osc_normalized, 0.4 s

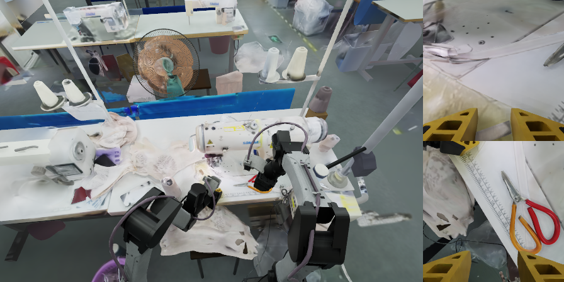R 332 -223 153, 17 29 -94, 87 -50 0, 37. L 385 -61 12, 68 -57 -46, -65 -76 0, 25. Camera -52 -22 871, 64 -4 -77, -8 -100 -2

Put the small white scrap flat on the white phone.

[0.000, 0.000, 0.000, 0.000, 0.000, 0.000, 0.23, 0.003, -0.001, 0.090, 0.000, 0.000, 0.000, 0.55]
